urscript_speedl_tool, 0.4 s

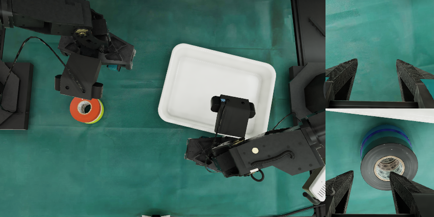R 142 597 -17, -1 100 0, 98 1 -18, 40. L -122 568 205, -2 100 0, -98 -2 21, 42. Camera 676, 3 99 16, 100 -3 0

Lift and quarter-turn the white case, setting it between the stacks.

speedl(in_tool([0.083, 0.101, -0.034, 0.00, 0.01, 0.04]), a=5) # right
rq_move(79) # right
speedl(in_tool([-0.049, -0.128, 0.002, 0.00, 0.00, 0.01]), a=5) # left
rq_move(92) # left
